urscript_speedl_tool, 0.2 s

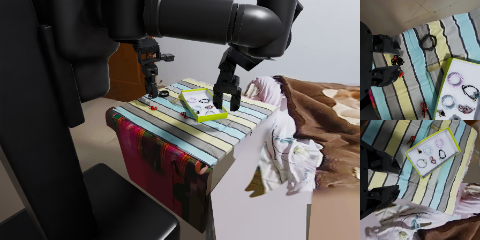R 194 506 889, 11 94 32, 94 0 -34, 34. L -145 567 1131, 1 100 0, 48 0 -88, 33. Camera 622, 0 54 84, 100 0 0

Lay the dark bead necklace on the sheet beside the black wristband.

speedl(in_tool([0.000, 0.000, 0.000, 0.00, 0.00, 0.00]), a=5) # right
rq_move(147) # right
speedl(in_tool([0.058, -0.021, 0.033, -0.01, 0.00, -0.05]), a=5) # left
rq_move(255) # left
